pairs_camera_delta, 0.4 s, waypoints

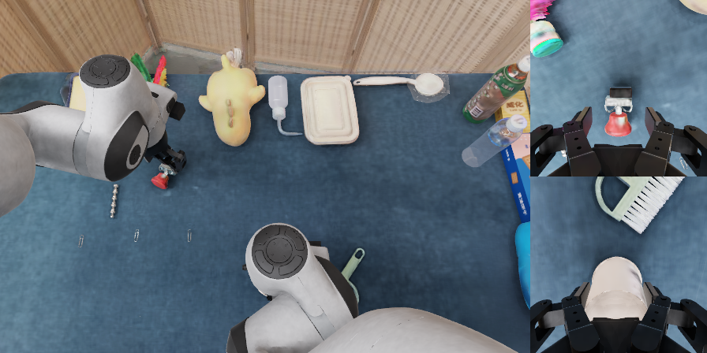R 17 207 763, 0 35 94, 0 94 -35, 61. L -228 -32 834, -1 36 93, 92 37 -14, 60. Camera 834, 0 -36 -93

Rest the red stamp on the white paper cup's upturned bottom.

R: position x=+0 y=+2 z=+1 rotation rx=-0.1 ry=+0.1 rz=-0.2 grip=+2 | L: position x=+0 y=+4 z=+12 rotation rx=+0.0 ry=+0.1 rz=+0.1
